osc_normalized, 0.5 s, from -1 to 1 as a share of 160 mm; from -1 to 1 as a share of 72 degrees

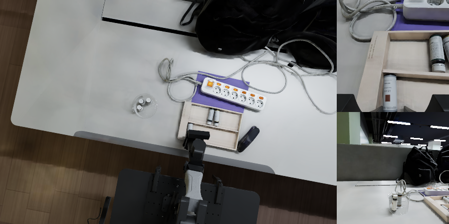R 332 22 26, 72 14 -68, 7 -99 -13, 33. Camera 326 114 1508, 7 2 -100, 18 -98 -1

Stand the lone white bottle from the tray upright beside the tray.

[0.004, 0.000, 0.002, -0.003, -0.003, 0.003, 0.08]
